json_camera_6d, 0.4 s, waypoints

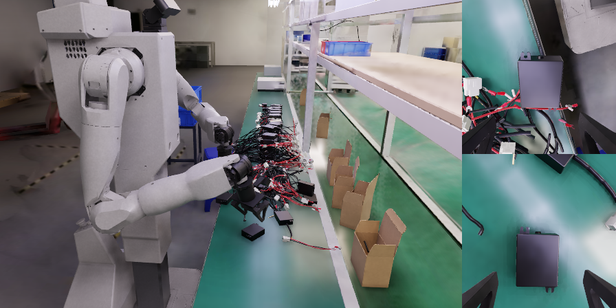R 78 212 1177, 26 80 55, 71 23 -66, 74. L -23 118 1423, 1 94 35, -91 -13 39, 74. Base. Head 0 54. Camera 685, 0 -94 -34
{"right": {"position": [0.078, 0.212, 1.177], "rotation": [0.652, -0.561, 0.510, 0.713, 0.227, -0.663], "gripper": 0.074}, "left": {"position": [-0.023, 0.118, 1.423], "rotation": [-0.407, 0.322, -0.855, -0.913, -0.128, 0.387], "gripper": 0.074}, "base": [0.000, 0.000, 0.000], "head": [0.000, 0.938]}

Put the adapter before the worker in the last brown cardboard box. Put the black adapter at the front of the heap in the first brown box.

{"right": {"position": [0.078, 0.238, 1.193], "rotation": [0.645, -0.565, 0.514, 0.721, 0.225, -0.656], "gripper": 0.075}, "left": {"position": [-0.023, 0.151, 1.435], "rotation": [-0.398, 0.314, -0.862, -0.918, -0.143, 0.371], "gripper": 0.075}, "base": [0.000, 0.000, 0.000], "head": [0.000, 0.938]}
